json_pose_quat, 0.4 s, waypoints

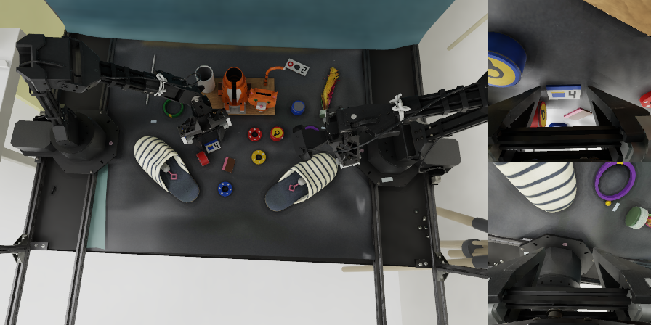R -10 -287 133, 7 -26 -96, 97 26 0, 61. L 18 83 13, -31 -16 -94, 44 -90 0, 58. Camera -269 -23 943, 23 0 -97, 4 -100 1
{"right": {"position": [-0.010, -0.287, 0.133], "rotation": [0.107, 0.604, 0.786, -0.084], "gripper": 0.061}, "left": {"position": [0.018, 0.083, 0.013], "rotation": [0.042, 0.958, 0.224, -0.171], "gripper": 0.058}}

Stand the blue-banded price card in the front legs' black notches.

{"right": {"rotation": [0.106, 0.604, 0.786, -0.084], "gripper": 0.062}, "left": {"position": [0.018, 0.081, 0.017], "rotation": [0.046, 0.958, 0.223, -0.173], "gripper": 0.031}}
